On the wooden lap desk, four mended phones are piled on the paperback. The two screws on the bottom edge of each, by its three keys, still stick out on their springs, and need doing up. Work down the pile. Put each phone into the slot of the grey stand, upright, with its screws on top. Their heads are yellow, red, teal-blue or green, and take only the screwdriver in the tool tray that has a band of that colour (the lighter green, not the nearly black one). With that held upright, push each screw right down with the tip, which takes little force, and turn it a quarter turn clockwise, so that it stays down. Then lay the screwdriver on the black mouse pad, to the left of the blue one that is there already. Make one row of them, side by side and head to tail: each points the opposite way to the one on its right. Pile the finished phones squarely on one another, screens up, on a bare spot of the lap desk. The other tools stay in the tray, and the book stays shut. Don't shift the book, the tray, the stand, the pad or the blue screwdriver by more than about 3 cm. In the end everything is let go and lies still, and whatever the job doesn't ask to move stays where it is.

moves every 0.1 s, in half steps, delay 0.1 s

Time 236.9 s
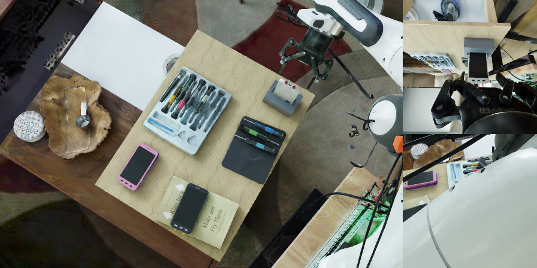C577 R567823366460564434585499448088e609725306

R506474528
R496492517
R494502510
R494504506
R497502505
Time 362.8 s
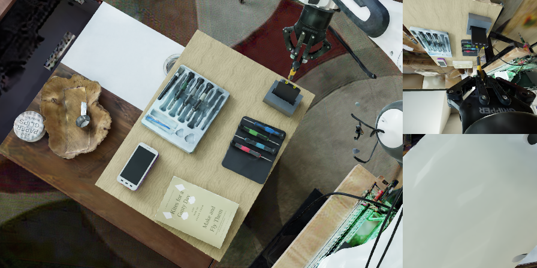C577 R562790364474571434592496460011e605706300

R498508506
R498508506
R497506508
R497506505
R497504505
R498504503
R498502503
hold
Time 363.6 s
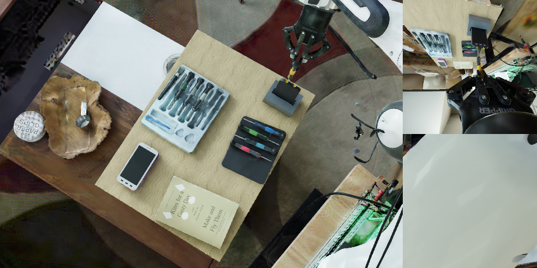C577 R562791364474571435591496460011e605706300

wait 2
R499496502
R499488502
R497486505
R496484507
R496484507
R497486505
R496486502
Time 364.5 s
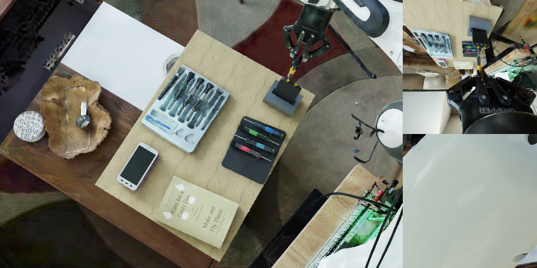C577 R562791365474571435591497460011e605706300

R496488502
R497488501
R497490501
R498490499
R500492496
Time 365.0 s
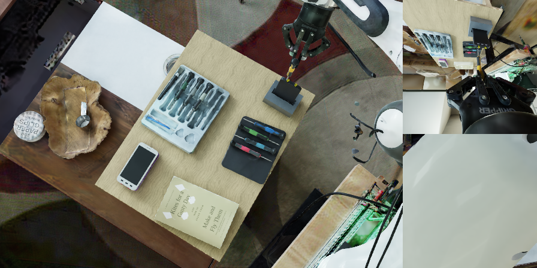C577 R561790366474572436591497460011e604706300

R500496496
hold
hold
hold
hold
